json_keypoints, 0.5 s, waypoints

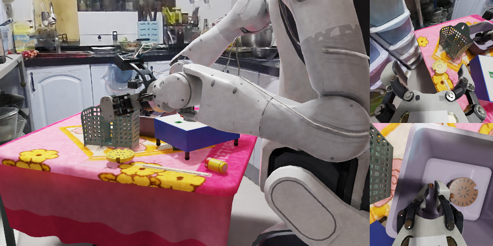R 669 -78 56, 63 28 -72, 42 -91 2, 11. L 454 247 193, 95 -13 -29, -13 -99 0, 126. Camera -159 890 395, 52 -81 -28, -84 -54 0
{"right": {"points": [593.5, -111.6, 142.8, 662.9, -64.5, 55.6, 675.7, -92.4, 56.2]}, "left": {"points": [340.2, 262.5, 226.9, 444.5, 174.8, 192.6, 463.9, 319.7, 192.8]}}

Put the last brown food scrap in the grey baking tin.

{"right": {"points": [594.1, -109.7, 135.7, 660.5, -54.4, 49.1, 680.1, -97.4, 49.6]}}
